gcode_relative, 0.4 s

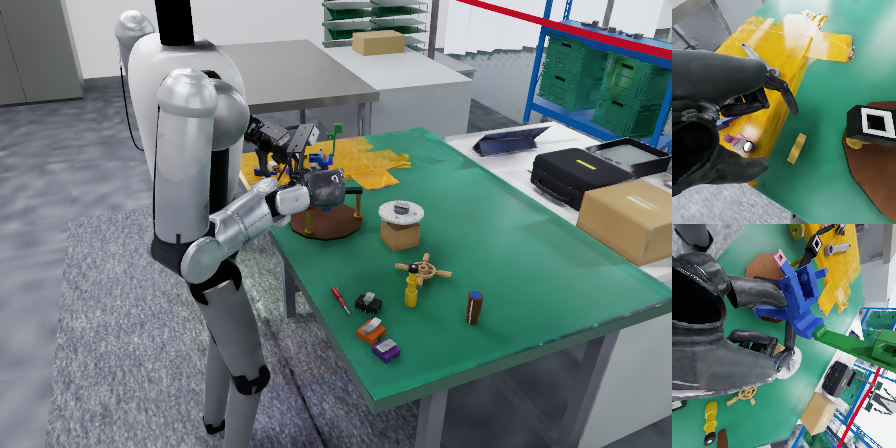R 344 -76 202, 40 85 -34, 91 -42 2, 16, tips 64 135 59, 40 128 141, 26 99 68, 2 107 71, -20 113 68. L 346 238 72, -9 -54 -83, -99 17 0, 69, tips 60 -111 107, 3 -154 154, -8 -97 68, -29 -99 69, -49 -97 67. Camera -161 -1176 768, 38 77 -51, 90 -44 0

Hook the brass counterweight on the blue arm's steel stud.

T1 G91 G1 X0.0 Y0.0 Z0.0 A0.0 B0.0 C0.0 S0.0
T2 G91 G1 X-1.3 Y-5.7 Z-6.2 A-1.3 B-0.1 C1.1 S70.2
